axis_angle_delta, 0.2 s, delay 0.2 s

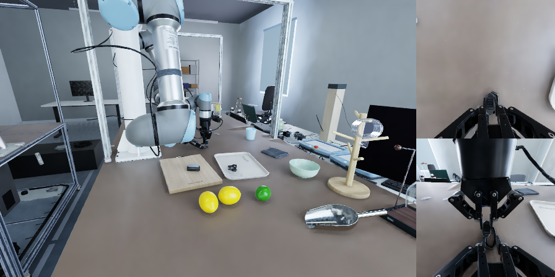R 383 -65 16, 81 13 -57, 15 -99 -1, 29. L 418 -48 37, 0 0 -100, 18 -98 0, 21. Camera 49 -1247 464, 29 91 -31, 95 -31 0

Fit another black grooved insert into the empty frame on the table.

right position: 0.0 0.0 0.0; gripper: 0.0
left position: -0.8 -1.1 -1.0; rotation: -0.05 0.94 -0.34 0.3; gripper: 0.0
